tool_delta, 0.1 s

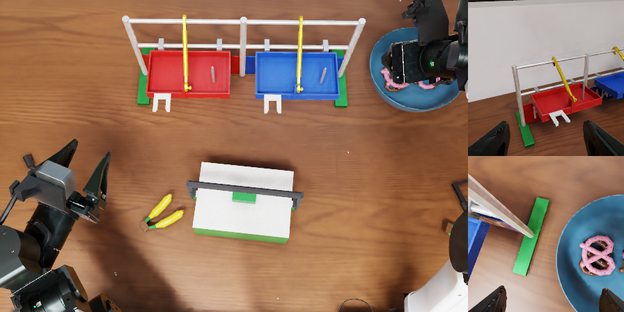R 302 724 446, -24 81 53, 96 12 25, 61. L -222 646 232, 37 1 93, 93 5 -37, 51. Camera 901, -1 94 33, 100 1 0

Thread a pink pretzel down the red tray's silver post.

R481558516491489498499 L483500499501497494501
